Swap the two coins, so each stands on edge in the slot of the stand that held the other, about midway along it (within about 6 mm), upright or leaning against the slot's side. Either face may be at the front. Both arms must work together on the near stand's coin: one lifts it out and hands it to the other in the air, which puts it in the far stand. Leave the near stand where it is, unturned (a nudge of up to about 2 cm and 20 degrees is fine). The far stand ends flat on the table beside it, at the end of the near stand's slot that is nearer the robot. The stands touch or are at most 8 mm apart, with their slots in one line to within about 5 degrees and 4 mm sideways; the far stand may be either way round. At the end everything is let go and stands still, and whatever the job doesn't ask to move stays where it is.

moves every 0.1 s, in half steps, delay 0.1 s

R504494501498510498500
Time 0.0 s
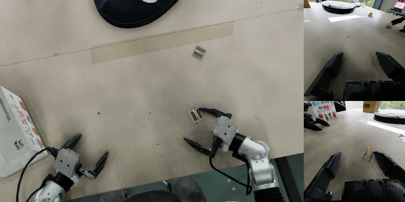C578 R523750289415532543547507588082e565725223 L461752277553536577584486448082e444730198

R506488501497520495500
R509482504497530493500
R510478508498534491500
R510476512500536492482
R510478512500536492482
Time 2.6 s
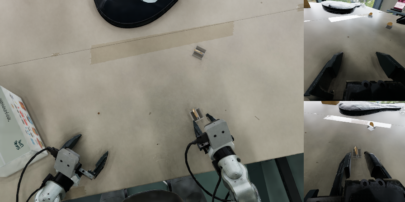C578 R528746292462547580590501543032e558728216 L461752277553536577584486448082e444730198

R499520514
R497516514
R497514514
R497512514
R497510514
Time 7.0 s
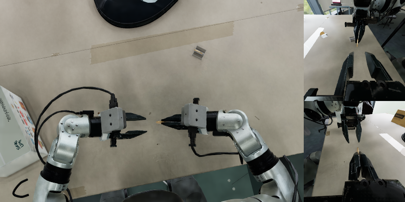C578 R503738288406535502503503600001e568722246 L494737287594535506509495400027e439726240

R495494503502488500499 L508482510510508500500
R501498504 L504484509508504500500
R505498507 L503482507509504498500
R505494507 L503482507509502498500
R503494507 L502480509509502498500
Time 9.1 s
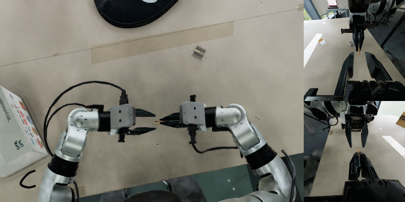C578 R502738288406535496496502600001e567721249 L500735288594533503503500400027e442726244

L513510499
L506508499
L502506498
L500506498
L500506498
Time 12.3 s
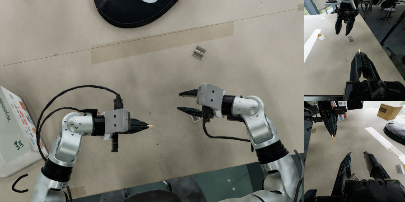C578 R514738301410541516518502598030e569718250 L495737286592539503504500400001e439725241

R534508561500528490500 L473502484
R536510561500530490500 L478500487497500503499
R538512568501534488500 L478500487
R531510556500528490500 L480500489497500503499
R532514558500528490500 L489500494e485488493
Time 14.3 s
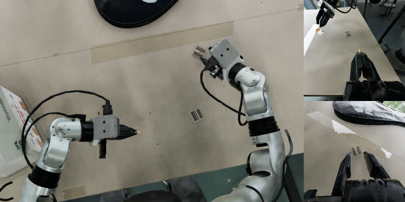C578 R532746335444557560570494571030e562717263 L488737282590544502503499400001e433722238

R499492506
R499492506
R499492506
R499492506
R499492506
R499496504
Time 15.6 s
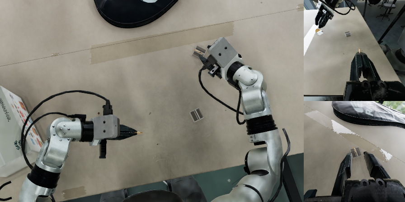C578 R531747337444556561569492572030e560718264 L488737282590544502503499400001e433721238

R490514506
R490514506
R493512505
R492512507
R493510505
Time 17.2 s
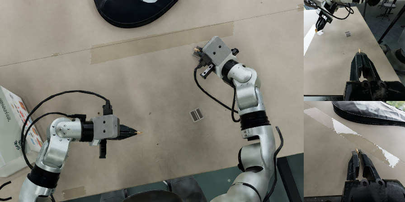C578 R529751339442556560568492573005e557718266 L488737282590544502503499400001e433721238

hold
hold
R500500500500500500495
R500500500500500500495
hold
hold
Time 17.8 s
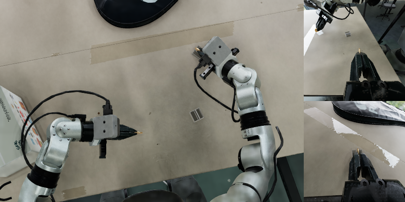C578 R529751339442556559568492573001e557718266 L488737282590544502503499400001e433721238

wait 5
R500486498
R500474498
R501466488500502500499
R504466480500506502499
R504476456501512504499
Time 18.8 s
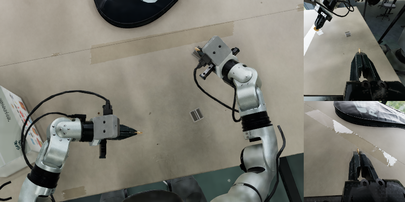C578 R528748338442556559567492573001e558718265 L488737282590544502503499400001e433721238

R504480437503518507499
R501480439505516507499
R499474440507516508499
R501480433507518508499
R503484423505520507499
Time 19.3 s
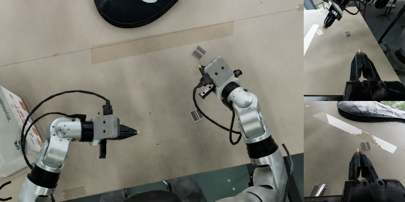C578 R529746323448555566576495565001e564723252 L488737282590544502503499400001e433721238

R502482453505512505499
R500486453505512505499
R503496439503516505499
R501500422501518506499
R501492449503512503499
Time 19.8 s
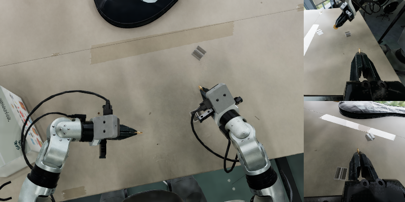C578 R529745309454551572583498555001e564727237 L488737282590544502503499400001e433721238

R500494455503510503499
R500500455502510502499
R498502454501510504499
R498498465502508502499
R499502469502506500499
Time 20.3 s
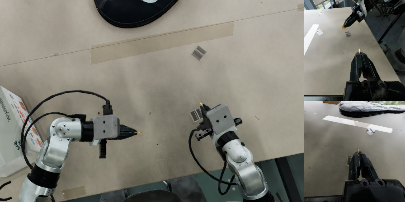C578 R529744300458549577587499548001e562729226 L488737282590544502503499400001e433721238

R498504473500506500499
R499504475
R498502483e510486482
R497508485500502502499e512486484
R491514484497502503499
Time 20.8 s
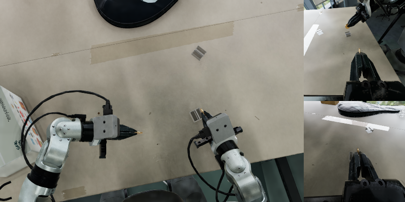C578 R529744295461547579589498545001e561728220 L488737282590544502503499400001e433721238

R494520482497506503499
R495516487498504502499
R498512489
R500510492
R502508492
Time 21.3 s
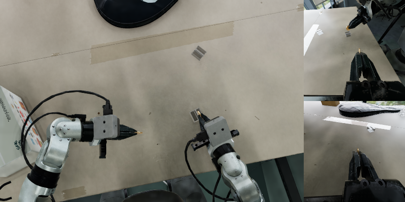C578 R528745294461546580590500543001e561727218 L488737282590544502503499400001e433721238

R502508490
R502508490
R499506494
hold
hold
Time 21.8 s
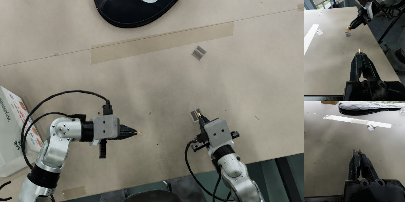C578 R528746293462547580590500543001e561726217 L488737282590544502503499400001e433721238

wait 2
R499502504
R496506507
R496508509
R496510509
R495510511
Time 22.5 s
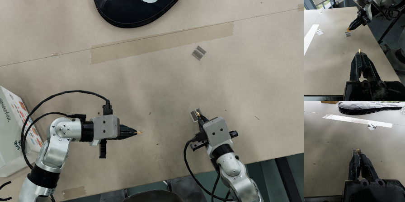C578 R527747294462547580590500543001e561727218 L488737282590544502503499400001e433721238

R498512510
R498514508e508498510
R499514504e509496506
R498514502
R498514500
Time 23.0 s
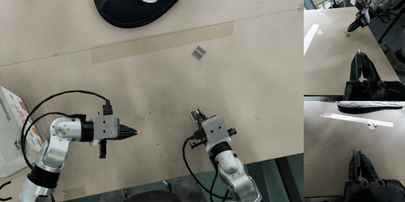C578 R527749295463547580590499543001e562727219 L488737282590544502503499400001e433721238

R500512502
R502508500
R500506500
R500506498
R500506498
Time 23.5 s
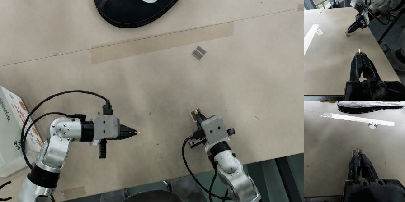C578 R527751296462546580590500543001e561727219 L488737282590544502503499400001e433721238

R500506498
R500506498
R500506498
R500506498
R500500500500500500499
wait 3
R500500500500500500525
R500500500500500500525
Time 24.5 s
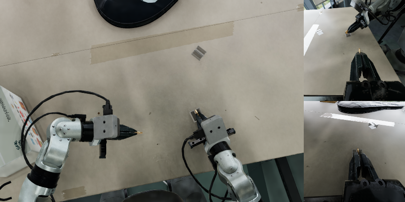C578 R527751296462546580590500543005e561727219 L488737282590544502503499400001e433721238

R500496502502500500516
R500496502
R502496502
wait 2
R500480500
R500462498
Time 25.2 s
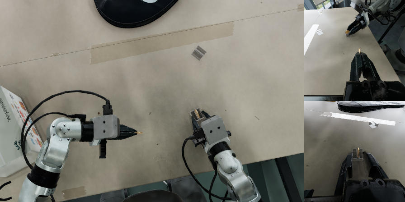C578 R527751296462546580590500543025e562727220 L488737282590544502503499400001e433721238

R504460517498492500508
R507464541497484497508
R513480562495478497517
R517498569490478498514
R521504574490478498507
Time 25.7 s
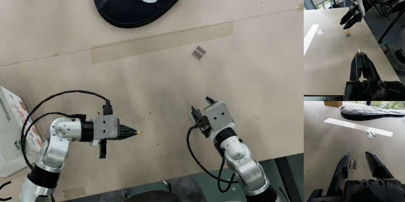C578 R528743304455547576586498552042e565726230 L488737282590544502503499400001e433721238

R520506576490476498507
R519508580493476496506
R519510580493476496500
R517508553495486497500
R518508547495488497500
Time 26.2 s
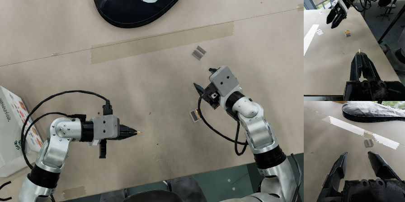C578 R530745320442552563574500567051e568721249 L488737282590544502503499400001e433721238

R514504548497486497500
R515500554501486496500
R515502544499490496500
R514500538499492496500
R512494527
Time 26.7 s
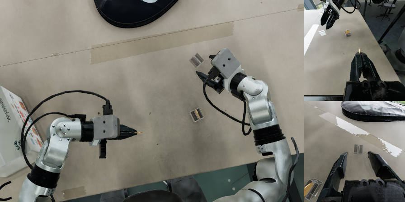C578 R531747328437555555567502574051e565718258 L488737282590544502503499400001e433721238

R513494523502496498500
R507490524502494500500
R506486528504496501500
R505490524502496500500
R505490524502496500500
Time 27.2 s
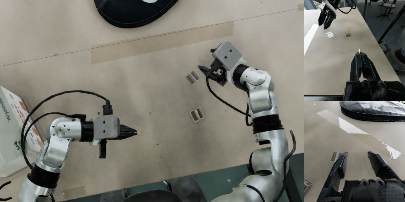C578 R532748332435557551563502578051e562715263 L488737282590544502503499400001e433721238

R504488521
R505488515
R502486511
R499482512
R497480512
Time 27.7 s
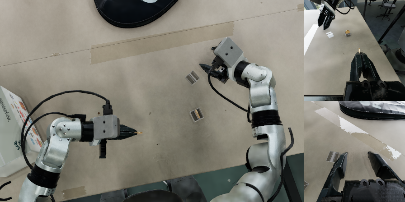C578 R533749334435558549562502579051e560715266 L488737282590544502503499400001e433721238

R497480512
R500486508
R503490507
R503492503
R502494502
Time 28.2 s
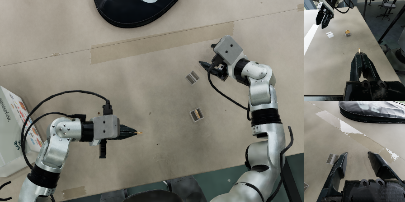C578 R533748335435557550562501579051e560714266 L488737282590544502503499400001e433721238

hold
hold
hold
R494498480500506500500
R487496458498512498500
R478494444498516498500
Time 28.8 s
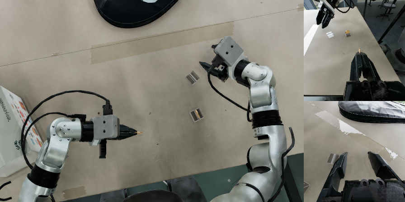C578 R533748333436557552564501577051e561715265 L488737282590544502503499400001e433721238

R475488447500516500500
R479488456500516500500
R485492464500514500500
R486496470500510500500
R491500476500510500500
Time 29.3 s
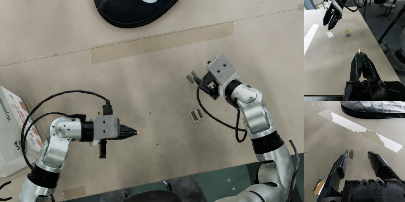C578 R529746323443559558572500570051e566719255 L488737282590544502503499400001e433721238

R493502478500508502500
R494504480498508502500
R496504481498506500500
R496506481498506500500
R498508481498506500500
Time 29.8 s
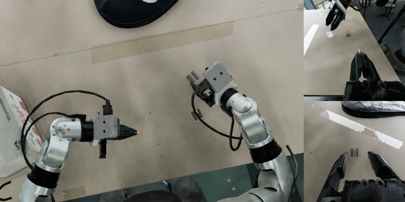C578 R528746319447559561575500566051e566721252 L488737282590544502503499400001e433721238

R497506485498506502500
R500506492
R501506494
R503508497
R501508496
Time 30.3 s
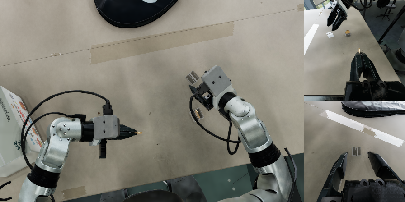C578 R527746318448559562576500564051e566722250 L488737282590544502503499400001e433721238

R501508496
R503506497
R502504498
hold
hold
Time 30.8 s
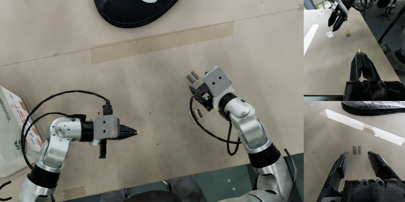C578 R527747317448559562577501564051e566722250 L488737282590544502503499400001e433721238

hold
R495514505
R494524509
R494526511
R491520512
R489516512
R490514510
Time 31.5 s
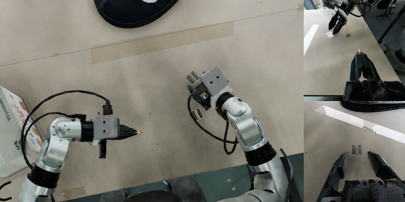C578 R526751319448559562578502563051e564724250 L488737282590544502503499400001e433721238

R492508508
R492508508
R490508510
R488508510
R490504508502496498460
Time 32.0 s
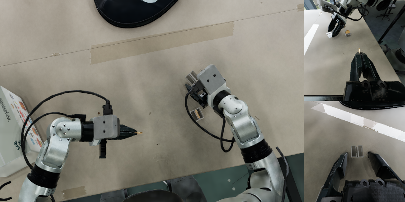C578 R525754320449560562578502563051e563724251 L488737282590544502503499400001e433721238

R495500505502496498460
R495498503502498498464
R498496502500498500473
R498496502500498500473
R498496502500498500473
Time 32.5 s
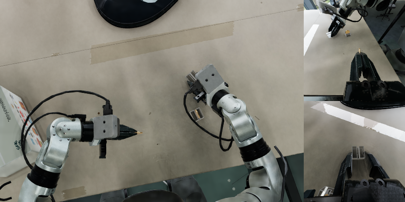C578 R524755321448559561577501564027e562725252 L488737282590544502503499400001e433721238

hold
hold
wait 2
R498482500
R498466498
R480460479502486500490
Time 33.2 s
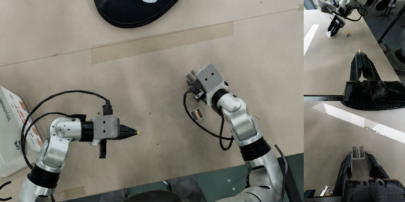C578 R524753321448560561576501565027e563724253 L488737282590544502503499400001e433721238

R465468462502472500490
R451480444500462502490
R447490435498458502490
R445494435500456502490
R445494435500454502490
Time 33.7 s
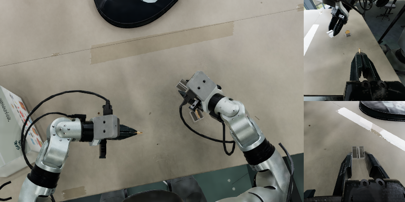C578 R516747312436560548560500580027e566721252 L488737282590544502503499400001e433721238

R447500435500456502490
R451502436500456500490
R455506437500456500490
R456508437500456500490
R458512438502456502490
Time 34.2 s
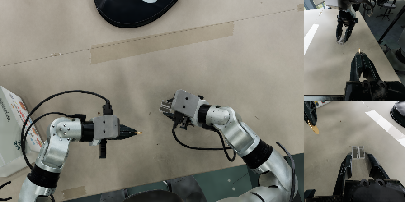C578 R505747298423560523529502596027e567719253 L488737282590544502503499400001e433721238

R458514438502456502490
R474510461502472500490
R479512467500480500490 L504510499
R479516467500482502490 L506518499
R475516464500482502490 L506522499
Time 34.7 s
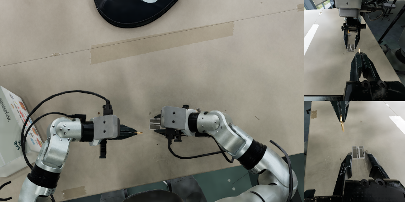C578 R499750288420560503505501600027e567719254 L488737282590544502503499400001e433721238

R481510475500488502490 L504518499
R487508483500492502490 L506520499
R488508487 L508524500
R490508490 L507526497
R494508490 L507522497
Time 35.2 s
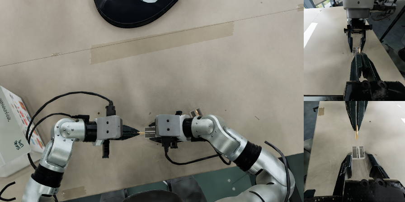C578 R496752283420559497497501600027e566720254 L489741282590544502503499400001e434723238

R495508493 L509518498
R495510495 L511518498
R495510495 L511518496
R497508497 L509516496
R497504497 L507510497
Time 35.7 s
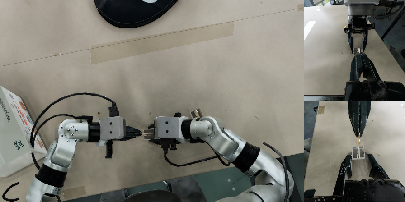C578 R495754283420559497496501600027e565721253 L491744282590544502503499400001e435724238

R497502497 L505508497
R497502497 L503506497
R497502497 L503504497
L503504497
L503504497
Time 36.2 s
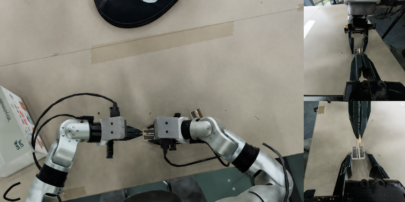C578 R495754283419559497497501600027e565721253 L491745282590544502503499400001e436725238

L503504497
hold
hold
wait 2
L506502501
L512504503
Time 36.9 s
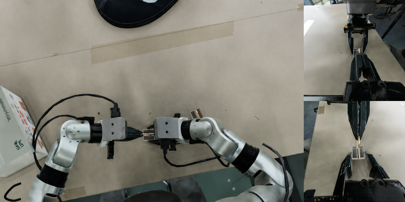C578 R495754282419559497497501600027e565721253 L492745282590544502503499400001e436725237

L512504503
L509506504
L509506504
L509508504
L507510504
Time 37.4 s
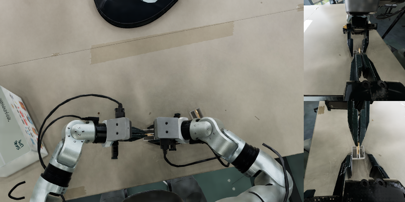C578 R495754282419559497497501600027e565721253 L494747282590544502503498400001e437726238

L503512503
L502514502
L500514502
L500510500
L500506500
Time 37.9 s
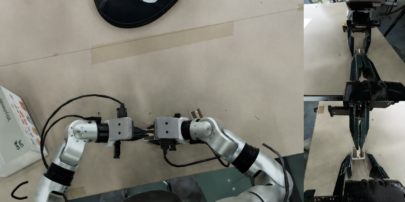C578 R495755282419559497497501600027e565721253 L495749282590544502503499400001e438727238

L498506500
L498506500
L498506500
L498506498
L498504500
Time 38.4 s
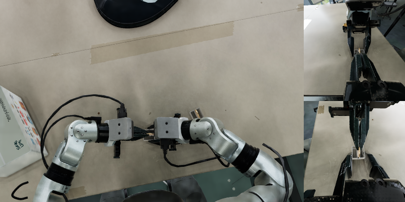C578 R495755282419559497497501600027e565721253 L495749282590543502502500400001e438727238

L498504500
L498504500
L500500500500500500499
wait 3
L498498500
hold
L496498501
L494498501
L494498501
L493500503
L493500503500498500519
L493500503500498500519
L498496502502500500512
L500492502
L502492502
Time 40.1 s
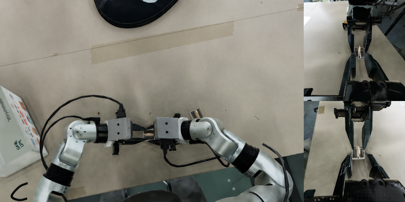C578 R495754282419559497497501600027e565721253 L494750282590544502503498400019e438727238

L502492502
L502494502
L502494502
L500496502
L494484501
